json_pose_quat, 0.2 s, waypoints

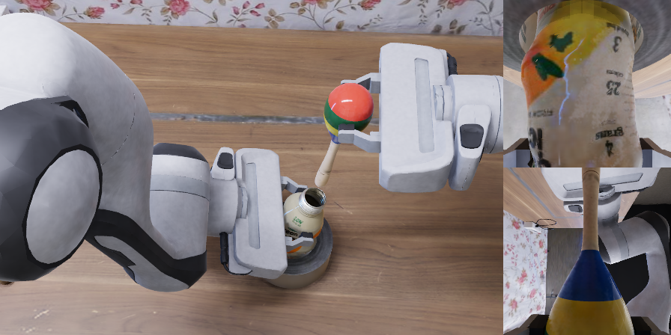R 481 -116 354, 9 99 -10, -100 9 -1, 54. L 480 -79 119, 8 -96 -26, 100 8 4, 66. Camera 26 -19 863, 59 2 -81, 4 -100 0
{"right": {"position": [0.481, -0.116, 0.354], "rotation": [0.497, -0.502, 0.545, 0.452], "gripper": 0.054}, "left": {"position": [0.480, -0.079, 0.119], "rotation": [0.456, 0.550, 0.574, -0.400], "gripper": 0.066}}

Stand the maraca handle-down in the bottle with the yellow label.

{"right": {"position": [0.475, -0.114, 0.355], "rotation": [0.499, -0.500, 0.546, 0.451], "gripper": 0.048}, "left": {"rotation": [0.453, 0.547, 0.578, -0.402], "gripper": 0.060}}
